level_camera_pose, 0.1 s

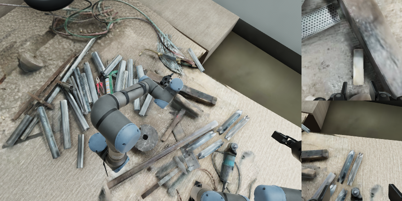R 552 713 84, 22 86 46, 89 1 -45, 87. L 150 1174 469, 2 97 23, 77 -16 61, 37. Camera 1258, 0 95 33, 100 0 0
R638678271522586546589501455087 L538794367502597523577484561037

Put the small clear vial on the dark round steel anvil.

L538795369502597524577483562037
